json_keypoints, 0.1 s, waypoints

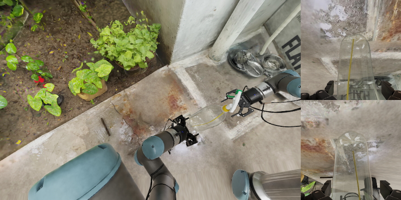R 429 -272 204, -28 77 -57, -94 -34 0, 87. L 354 -62 207, 28 -77 -57, 94 34 0, 87. Camera 270 194 885, 35 -7 -94, -10 -99 4
{"right": {"points": [463.3, -364.2, 272.1, 479.6, -253.1, 203.8, 379.0, -290.0, 203.8]}, "left": {"points": [320.2, 29.9, 275.6, 404.7, -43.9, 207.0, 303.9, -80.8, 206.6]}}

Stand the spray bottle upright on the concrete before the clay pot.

{"right": {"points": [445.0, -302.6, 254.5, 461.7, -191.5, 186.2, 361.0, -227.9, 186.3]}, "left": {"points": [347.3, -32.0, 256.3, 431.7, -106.2, 188.0, 330.7, -142.9, 187.7]}}
